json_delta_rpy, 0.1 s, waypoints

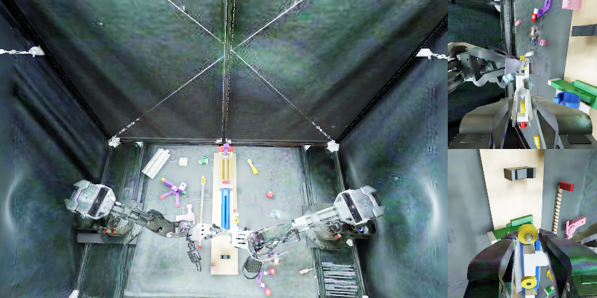R -85 -60 136, -2 43 -90, -1 90 43, 22. L -52 1 153, 1 -91 -42, 0 42 -91, 21. Camera -208 17 1216, 45 -1 -89, 2 -100 2

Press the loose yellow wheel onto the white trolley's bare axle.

{"right": {"position": {"x": -0.4, "y": 1.8, "z": -2.1}, "rotation": {"roll": 0.6, "pitch": 0.1, "yaw": -0.5}, "grip": 0.00}, "left": {"position": {"x": -0.4, "y": -0.3, "z": 1.0}, "rotation": {"roll": -0.4, "pitch": 0.0, "yaw": 0.1}, "grip": 0.00}}
